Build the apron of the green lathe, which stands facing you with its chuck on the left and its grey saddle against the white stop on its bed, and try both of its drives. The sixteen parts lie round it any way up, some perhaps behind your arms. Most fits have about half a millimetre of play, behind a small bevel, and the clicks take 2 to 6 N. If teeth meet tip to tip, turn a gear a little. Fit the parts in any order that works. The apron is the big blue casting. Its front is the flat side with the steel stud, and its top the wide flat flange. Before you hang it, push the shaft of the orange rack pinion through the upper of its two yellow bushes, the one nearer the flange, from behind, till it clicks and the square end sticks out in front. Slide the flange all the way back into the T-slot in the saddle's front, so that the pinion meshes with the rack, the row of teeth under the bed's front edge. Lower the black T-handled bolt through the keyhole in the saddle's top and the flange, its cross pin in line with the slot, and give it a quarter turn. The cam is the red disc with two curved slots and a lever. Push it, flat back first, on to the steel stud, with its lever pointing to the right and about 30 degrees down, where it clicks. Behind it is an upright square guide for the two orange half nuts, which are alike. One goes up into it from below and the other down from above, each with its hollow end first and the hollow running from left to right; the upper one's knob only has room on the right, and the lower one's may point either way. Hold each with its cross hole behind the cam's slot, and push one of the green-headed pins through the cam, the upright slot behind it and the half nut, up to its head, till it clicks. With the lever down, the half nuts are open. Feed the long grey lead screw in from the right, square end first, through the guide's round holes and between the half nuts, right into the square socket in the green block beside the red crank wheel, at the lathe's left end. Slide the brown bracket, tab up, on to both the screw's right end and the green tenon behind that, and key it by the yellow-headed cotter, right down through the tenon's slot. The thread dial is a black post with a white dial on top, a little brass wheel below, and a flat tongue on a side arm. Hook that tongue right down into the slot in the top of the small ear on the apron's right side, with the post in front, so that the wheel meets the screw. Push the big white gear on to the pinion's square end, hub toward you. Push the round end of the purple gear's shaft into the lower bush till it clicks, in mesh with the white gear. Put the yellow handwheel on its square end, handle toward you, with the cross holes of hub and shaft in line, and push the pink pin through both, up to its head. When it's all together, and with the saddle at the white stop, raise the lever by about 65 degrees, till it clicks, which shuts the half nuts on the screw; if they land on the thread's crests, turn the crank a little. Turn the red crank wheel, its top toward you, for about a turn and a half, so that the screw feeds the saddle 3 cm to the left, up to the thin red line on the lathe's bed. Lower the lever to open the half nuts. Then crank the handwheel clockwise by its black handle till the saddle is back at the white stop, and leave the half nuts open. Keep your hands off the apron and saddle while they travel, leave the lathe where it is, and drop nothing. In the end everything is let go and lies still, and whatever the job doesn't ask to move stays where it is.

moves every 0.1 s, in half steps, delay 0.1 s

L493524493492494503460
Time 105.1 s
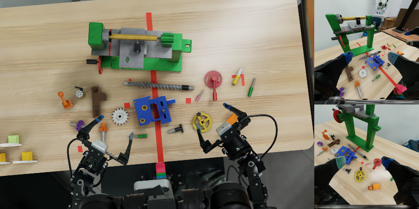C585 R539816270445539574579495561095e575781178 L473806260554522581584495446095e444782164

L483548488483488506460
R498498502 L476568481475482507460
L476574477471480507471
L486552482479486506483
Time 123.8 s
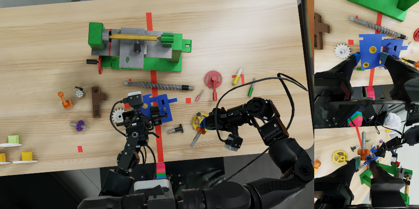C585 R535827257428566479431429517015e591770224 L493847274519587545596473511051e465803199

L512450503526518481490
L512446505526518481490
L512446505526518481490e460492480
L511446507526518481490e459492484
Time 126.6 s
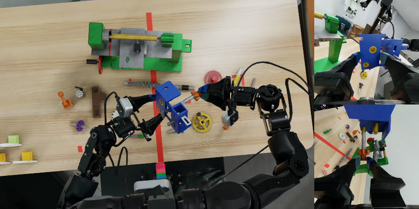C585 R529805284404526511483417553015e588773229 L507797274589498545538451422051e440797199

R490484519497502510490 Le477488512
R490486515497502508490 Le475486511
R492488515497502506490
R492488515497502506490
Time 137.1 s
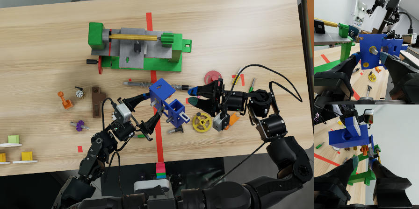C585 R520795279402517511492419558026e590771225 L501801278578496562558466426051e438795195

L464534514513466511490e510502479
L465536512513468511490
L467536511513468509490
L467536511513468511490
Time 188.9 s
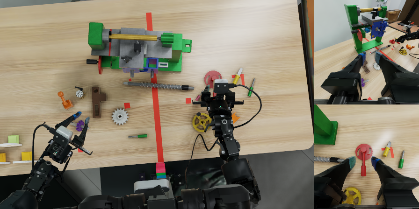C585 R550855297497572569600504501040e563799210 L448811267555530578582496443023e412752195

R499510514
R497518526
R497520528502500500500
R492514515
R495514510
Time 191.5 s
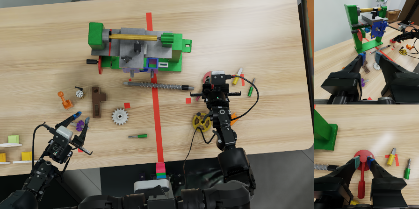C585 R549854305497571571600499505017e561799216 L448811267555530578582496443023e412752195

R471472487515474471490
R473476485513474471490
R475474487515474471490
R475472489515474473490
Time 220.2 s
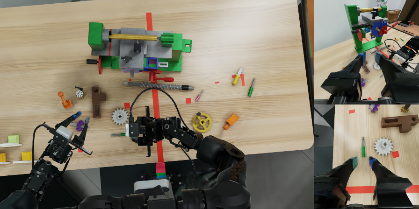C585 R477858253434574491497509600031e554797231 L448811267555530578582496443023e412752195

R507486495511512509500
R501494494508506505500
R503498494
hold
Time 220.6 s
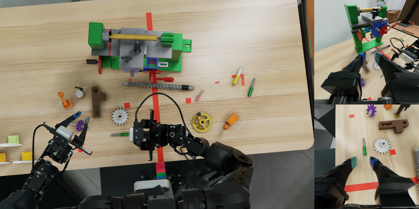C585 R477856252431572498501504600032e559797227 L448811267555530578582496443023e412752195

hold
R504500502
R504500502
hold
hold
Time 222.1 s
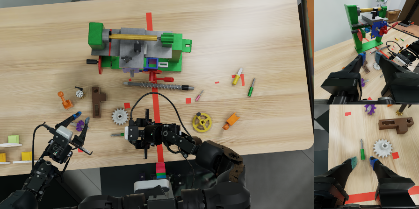C585 R473862254431572499502504600032e552798229 L448811267555530578582496443023e412752195

R484508498
R484510498
R490506499500500502468
R496502500500500502468
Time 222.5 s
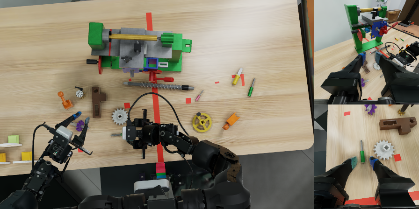C585 R471864254431572499502504600025e549798229 L448811267555530578582496443023e412752195

R496500498500500502481
R496500498500500500490
R496500498500500500490
R496500498500498500490
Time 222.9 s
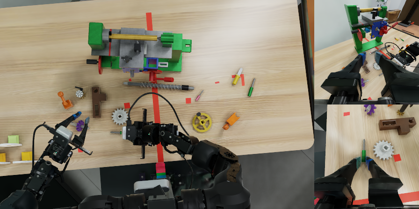C585 R471864254430572499502504600011e549798229 L448811267555530578582496443023e412752195

R496500498
hold
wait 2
R502472498498498500490
R504444498496496498490
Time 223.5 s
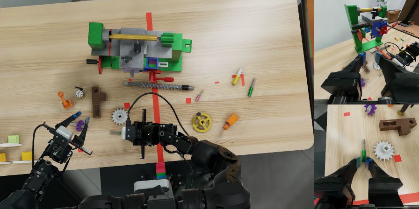C585 R471863253432573498501504600011e549798230 L448811267555530578582496443023e412752195

R504456498490486495490
R506486497487478493490
R508510503493486493490
R504514504
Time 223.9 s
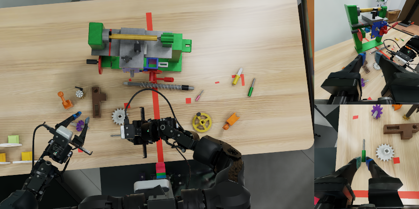C585 R472858253435575486491511599010e550797232 L448811267555530578582496443023e412752195

R500514500e493494513
R500514500e493494513
R500514504
R498514504
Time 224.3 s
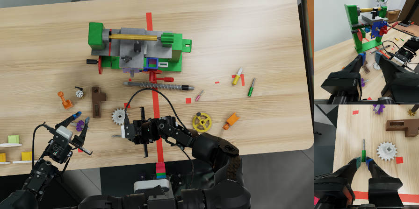C585 R472861252436575485491512599010e549796234 L448811267555530578582496443023e412752195

R500508502
R500502502
hold
hold
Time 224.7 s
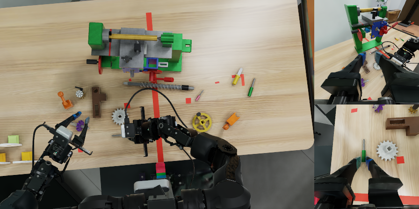C585 R472862252436575485491512599010e548796234 L448811267555530578582496443023e412752195

hold
R498500502
R498504502
R500506502
R500506500
R500506500
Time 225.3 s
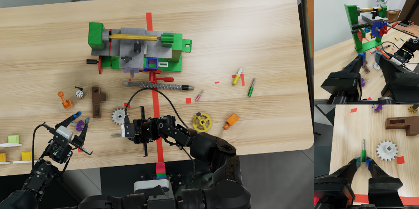C585 R472863253435575485491512599010e547796234 L448811267555530578582496443023e412752195

R498506500
R500504500
hold
hold
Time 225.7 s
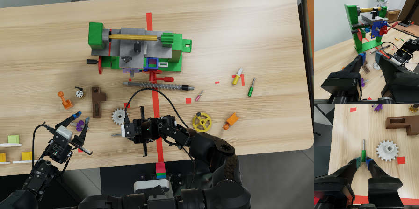C585 R472864253435574485491512599010e547796235 L448811267555530578582496443023e412752195

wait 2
R502502500500500498515
R502502500500500500515
R500502500500500500512
hold
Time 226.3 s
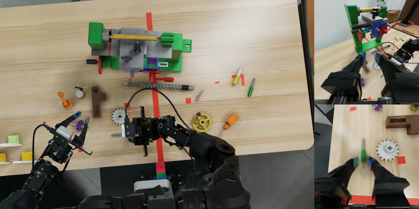C585 R472864253435575485491512599023e547796235 L448811267555530578582496443023e412752195

hold
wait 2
R514482499
R532466501498500500500
R534460503504508504508
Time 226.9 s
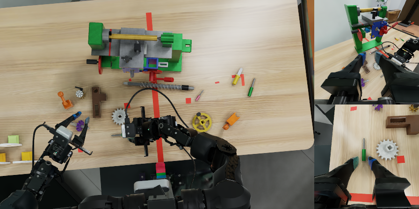C585 R475861253436575485491511599024e550796234 L448811267555530578582496443023e412752195

R526466503509514507508
R511476493509514509505
R503484492509514509500
R501494494505508507500
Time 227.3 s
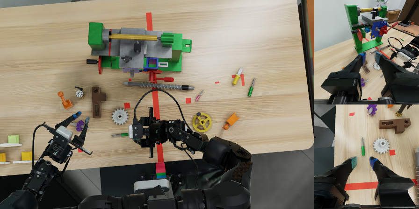C585 R478857254432573495499505600031e558796231 L448811267555530578582496443023e412752195

R502498496
R504500502
R506500503
R506500503
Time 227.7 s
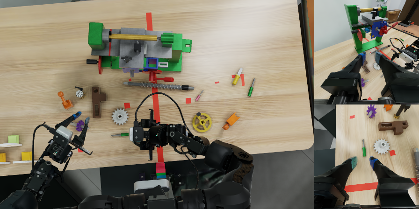C585 R477856252430572497501504600031e559796229 L448811267555530578582496443023e412752195

R506500503
hold
hold
hold
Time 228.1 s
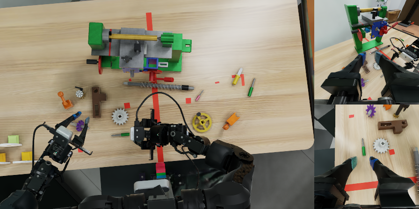C585 R478856253430572498501504600031e559796229 L448811267555530578582496443023e412752195

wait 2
R488512501
R478522502500498502500
R474524499
R484516498
R486514499
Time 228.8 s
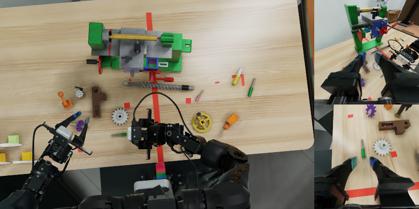C585 R475860253430571498501504600031e555797230 L448811267555530578582496443023e412752195

R486514499
R486512499
R490510499
R488508501e483506494
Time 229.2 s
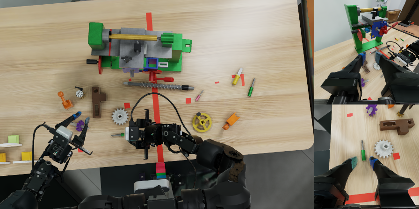C585 R473862253430571497501504600031e552797230 L448811267555530578582496443023e412752195

R486510499e479506492
R484508498
R493508493498500500468
R496504496500498500468
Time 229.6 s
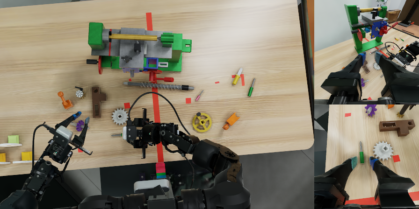C585 R471863254430571498501503600018e550798229 L448811267555530578582496443023e412752195

R496502498500498500482
R496502498500500500490
R496502496498500500490
R496500496498500500490
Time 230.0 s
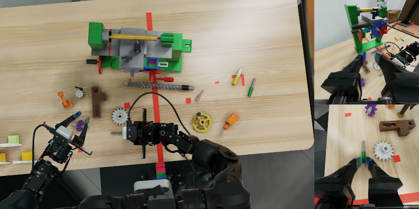C585 R471863254429571498500503600010e549798229 L448811267555530578582496443023e412752195

hold
hold
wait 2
R500476498498498500490
R502450496496498500490
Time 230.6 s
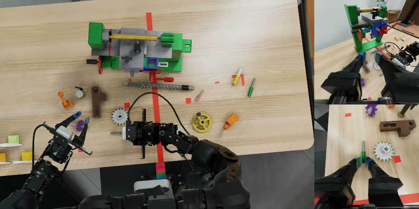C585 R471863253430572497500504600010e549798230 L448811267555530578582496443023e412752195

R502460500492492499490
R506488505488486497490
R509512507493490493490
R501512508
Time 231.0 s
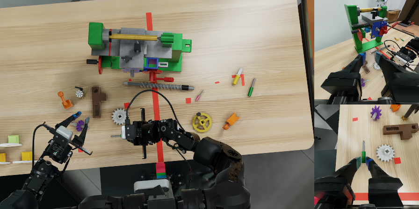C585 R472859253432573488494511599010e551797231 L448811267555530578582496443023e412752195

R498512500
R500514500e495496512
R502514502e495496512
R502514504
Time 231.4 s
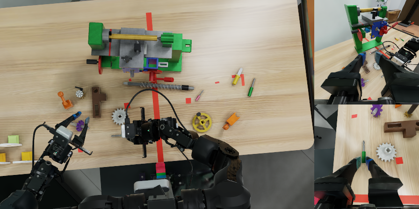C585 R472861252433573487493512599010e549797233 L448811267555530578582496443023e412752195

R500506504
hold
hold
hold
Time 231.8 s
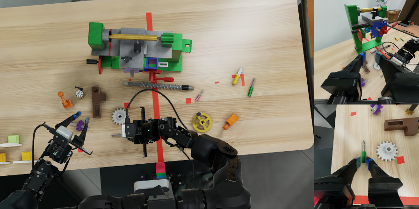C585 R472862253433573487494512599010e548797233 L448811267555530578582496443023e412752195

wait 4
R500504500
R500506500
R500506500
R498506500
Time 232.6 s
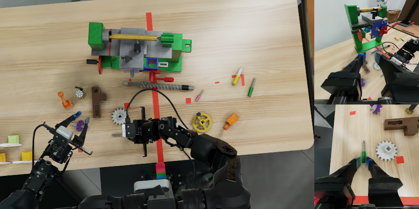C585 R472863253433573487494512599010e548796233 L448811267555530578582496443023e412752195

R498506500
R500506500
R502506498
R502504498
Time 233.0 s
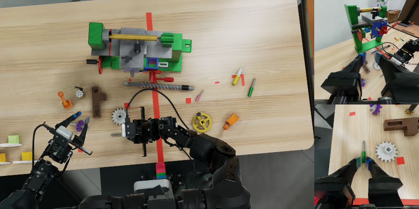C585 R471863253432572487494512599010e547796234 L448811267555530578582496443023e412752195

R502504498
R502504498
R502504498
R504504498
R504504500
R504504500
R500500500
hold
R502498500
hold
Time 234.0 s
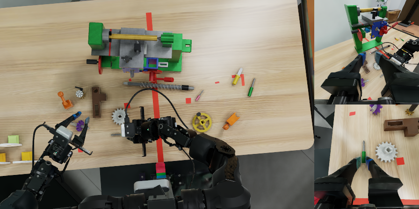C585 R471863253432573487493511599010e547796234 L448811267555530578582496443023e412752195

hold
hold
R500498502500500502515 L494516503496490500523
R500498502500500502515 L489530507490480499523
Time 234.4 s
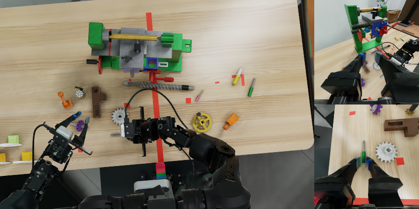C585 R471863253433573487493511599012e548796234 L447811268553530579584496445033e412753194

R512484501498502502512 L483542506486472499513
R524472500 L479548506484468500500
R530464503 L481552506482468500500
R524460500 L481550506482468498500
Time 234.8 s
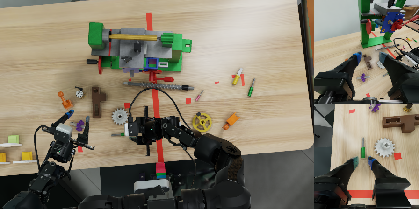C585 R475861254434574488494511599024e551796233 L443820269537539584592492463046e413758193

R510474501 L479548508482466498500
R498488498 L477550508482466500500
R494494495 L479550508484468500500
R494494495 L477550510484468500500
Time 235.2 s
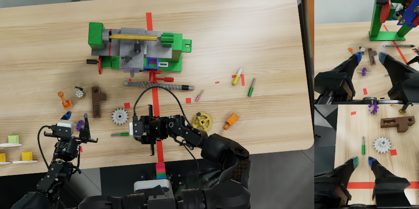C585 R478857254433573488494511599024e556795233 L438830270518550585598489486046e415766191

R494496497 L477550510482466500500
R496498498 L477550510482466500500
R498498498 L479550508484466500500
R496496498e503494508 L477548508484468500500e532554503
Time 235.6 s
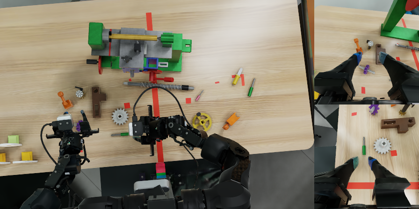C585 R478857254433573487494511599024e556795233 L433840272498561580599489511046e419775191

Re503494508 L487530507490480499500e524538500
L485522507494482499500
R501500506 L483524506492482501500
R500500502 L487526507490482501500
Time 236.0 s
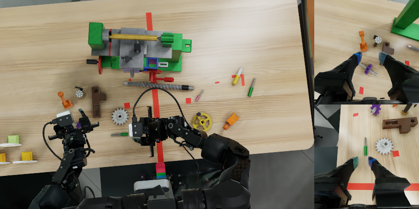C585 R477857253432572486493513599024e556795233 L430848273485568572595491529046e424782193

L489520507494486501500
L494518503494488499500
L496516502494490499500
L496514504496492500500e518520502
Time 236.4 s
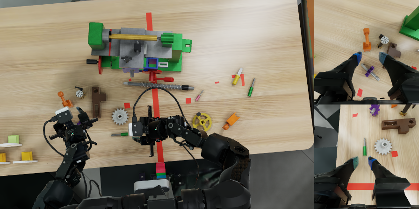C585 R477857253432572487494512599024e556795234 L428852274478571567592493537046e427786195

L496514504496492500500e520520502
L492514503496488500500
L494512499496492500500
L498504504
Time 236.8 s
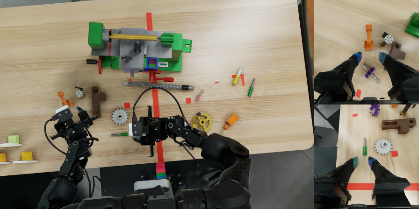C585 R477857253432572487494512599024e556795234 L427855274475573563590494542046e429789196

hold
hold
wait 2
L495512512
L488522519
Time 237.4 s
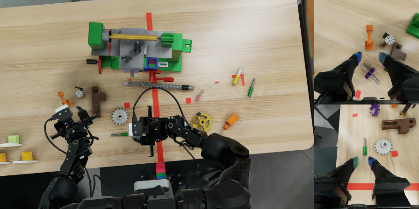C585 R477857253432572487494512599024e556795234 L426855275474573563590494543046e430789197

L486522523
L493514511
L495512510
L497512512
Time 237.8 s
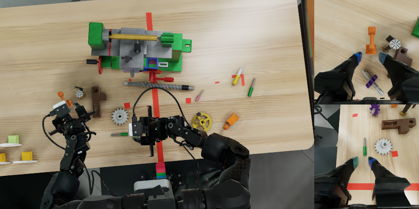C585 R477857253432572487494512599024e556795234 L424859278474573563590494544046e432791200

L495512512
L495510510
L497510510
L497510510
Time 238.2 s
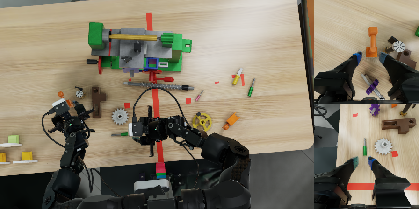C585 R477857253432572487494512599024e556795234 L423861279474574562590494544046e433792202

L497510512
L497506506500502500460
L500502502500502500460
L502500500500500500468e507506495
